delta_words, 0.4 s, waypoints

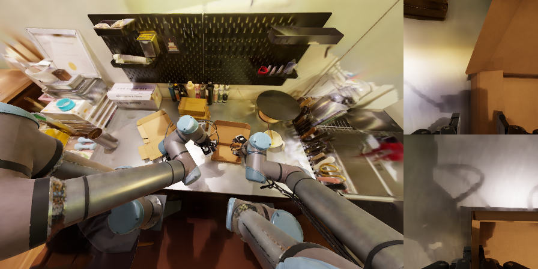R 238 714 246, 3 99 15, -99 1 16, 9. L 36 654 283, 34 94 8, 93 -32 -15, 45. Camera 748, -2 87 50, 100 2 0

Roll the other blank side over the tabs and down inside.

R right 0 tipaway 0 close 9 L right 19 down 30 near 8 tipaway 2 tipleft 10 close 1
